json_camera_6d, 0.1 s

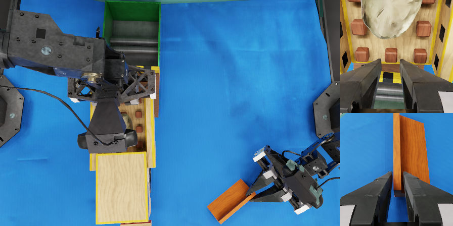R 197 193 626, -67 60 43, -61 -78 15, 8. L -99 -34 546, -1 18 98, -100 5 -1, 18. Camera 681, 2 -21 -98
{"right": {"position": [0.197, 0.193, 0.626], "rotation": [-0.428, 0.157, -0.890, -0.605, -0.781, 0.153], "gripper": 0.008}, "left": {"position": [-0.099, -0.034, 0.546], "rotation": [0.052, 0.982, -0.183, -0.999, 0.050, -0.015], "gripper": 0.018}}

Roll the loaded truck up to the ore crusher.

{"right": {"position": [0.200, 0.190, 0.634], "rotation": [-0.456, 0.160, -0.876, -0.591, -0.790, 0.164], "gripper": 0.000}, "left": {"position": [-0.103, -0.031, 0.560], "rotation": [0.041, 0.983, -0.179, -0.997, 0.030, -0.065], "gripper": 0.019}}
